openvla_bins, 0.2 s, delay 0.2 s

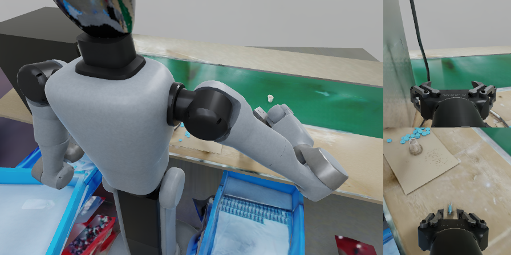R 273 87 1134, -28 45 85, 75 -45 48, 32. L -235 -215 1214, 39 -39 83, 91 29 -30, 102. Camera 862, 0 -73 -68

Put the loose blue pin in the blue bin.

127 131 130 128 128 128 78 128 128 128 128 128 128 255
